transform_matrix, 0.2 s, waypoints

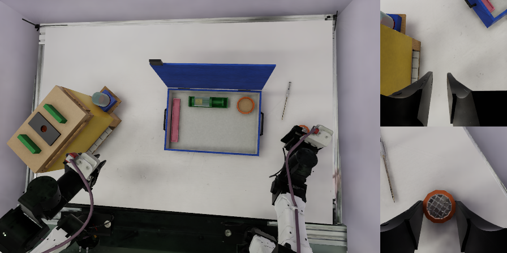R 361 -455 33, 77 -40 -50, -46 -89 1, 46. L 257 159 223, 66 -36 -66, -58 -80 -14, 21. Camera 327 -194 896, 5 13 -99, 4 -99 -13
right matrix: 0.444 -0.460 0.769 0.361 -0.224 -0.888 -0.402 -0.455 0.868 0.006 -0.497 0.033; gripper: 0.046
left matrix: 0.484 -0.578 0.657 0.257 -0.473 -0.804 -0.359 0.159 0.736 -0.137 -0.663 0.223; gripper: 0.021

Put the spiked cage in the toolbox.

right matrix: 0.445 -0.461 0.768 0.361 -0.224 -0.888 -0.402 -0.455 0.867 0.006 -0.498 0.043; gripper: 0.000
left matrix: 0.484 -0.579 0.657 0.257 -0.473 -0.804 -0.360 0.159 0.736 -0.137 -0.663 0.223
